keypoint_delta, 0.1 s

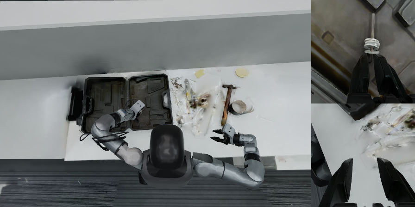R 305 904 137, -75 60 28, 50 25 83, 35. L -114 1000 280, 29 92 28, 71 -1 -70, 9. Camera 1022, -1 94 33, 100 1 0

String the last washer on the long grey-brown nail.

R500500500498499497502501504 L501500500510500490490500511
